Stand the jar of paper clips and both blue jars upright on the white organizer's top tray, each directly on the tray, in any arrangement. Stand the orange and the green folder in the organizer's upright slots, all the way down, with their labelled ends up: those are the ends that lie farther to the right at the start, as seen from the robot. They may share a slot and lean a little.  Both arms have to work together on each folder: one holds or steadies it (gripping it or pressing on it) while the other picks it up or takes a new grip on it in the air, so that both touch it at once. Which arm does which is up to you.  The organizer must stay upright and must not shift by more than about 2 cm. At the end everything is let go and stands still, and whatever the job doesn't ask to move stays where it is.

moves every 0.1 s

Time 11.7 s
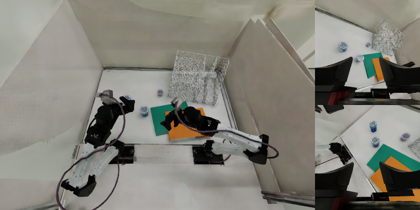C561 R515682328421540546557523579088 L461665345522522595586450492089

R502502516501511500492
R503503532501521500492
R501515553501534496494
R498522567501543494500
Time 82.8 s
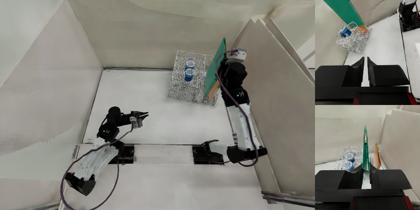C561 R592630385523508597597500477015 L491679331595513530519554418009

R500501511502499500490
R500500522505498501490
R503510538505498500490
R506520551505499499490
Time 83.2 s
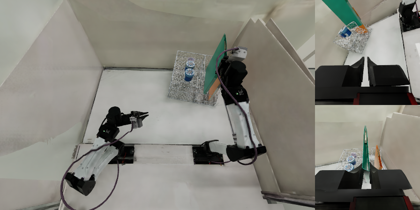C561 R592628390522504598598502478015 L491679331595513530519554418009

R509534557503500499490
R509541557502500498490
R506548544
R505551531504500499490
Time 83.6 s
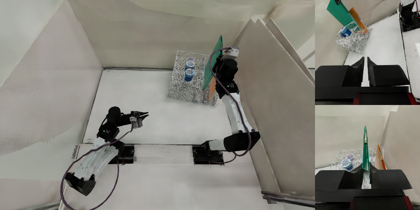C561 R595642405523505597597501477015 L491679331595513530519554418009

R502557516503499499490
R502561509502500499490
R503554505502500499490
R503545502502500499490
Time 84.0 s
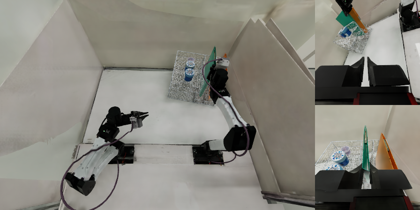C561 R595663407522509597598499478015 L491679331595513530519554418009

R503528502504500500490
R503519502504500500490
R503518501
R503524501500501499490
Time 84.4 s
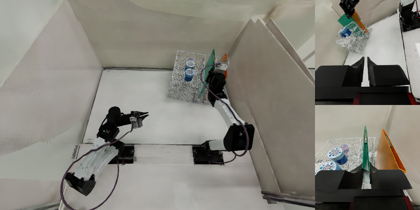C561 R595668408522506597598500478015 L491679331595513530519554418009

R503524500499501499525
R503520500498501499525
R503515500499501499523
R503523499495501499500
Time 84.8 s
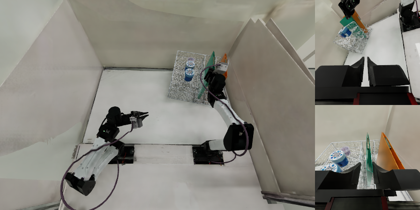C561 R595666408522500598598502478039 L491679331595513530519554418009

R503529498492501499500
R503532498491501499500
R503531498491501499500
R503526498492501499500
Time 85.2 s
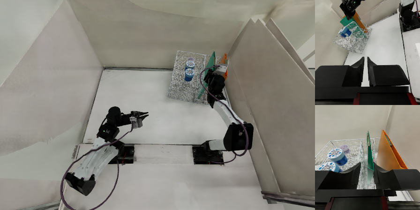C561 R595670408522502598598501478039 L491679331595513530519554418009

R502518499494501499500
R502515489494502499500
R501514478494503499500
R497510459495502499500
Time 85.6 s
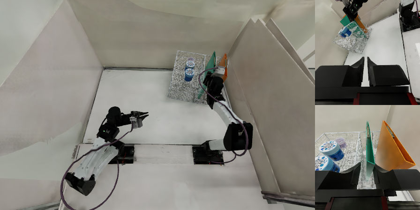C561 R596677405523509597597499477039 L491679331595513530519554418009

R493497443498502500500
R487489437
R484485440502499500500
R487488455503499501500
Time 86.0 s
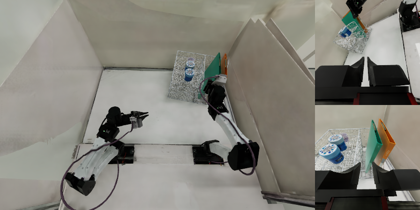C561 R593673387522508597597499478039 L491679331595513530519554418009

R490494466502499501500
R494499481
R495501491
R497501495
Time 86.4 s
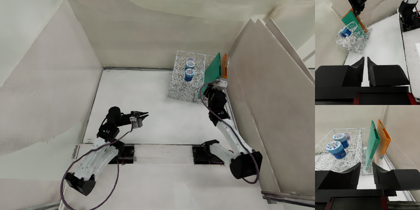C561 R592673381522507597598499478039 L491679331595513530519554418009

R497499497
R497499497
R496498497
R497498497
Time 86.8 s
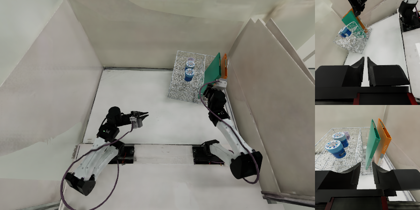C561 R591673381522507597598498478039 L491679331595513530519554418009

R498497498
R500497499
hold
hold
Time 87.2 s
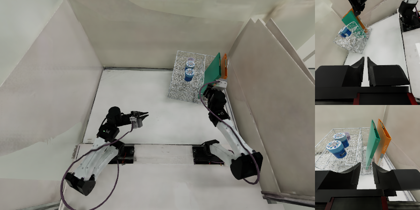C561 R591673381522507597598499478039 L491679331595513530519554418009

hold
hold
hold
hold
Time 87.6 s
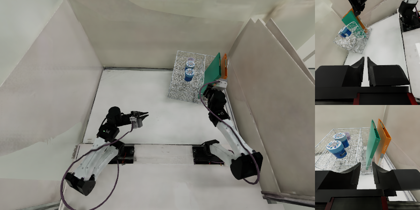C561 R591673381522507597598499478039 L491679331595513530519554418009

hold
hold
hold
hold
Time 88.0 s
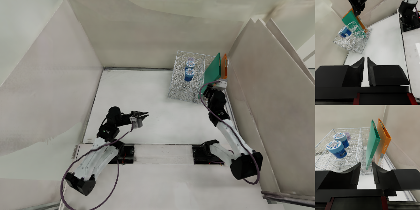C561 R591673381522507597598499478039 L491679331595513530519554418009

hold
hold
hold
hold
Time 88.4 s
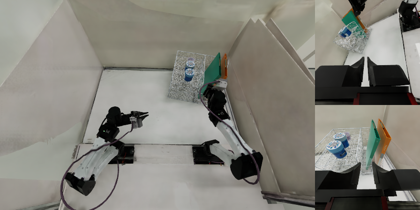C561 R591673381522507597598499478039 L491679331595513530519554418009

done
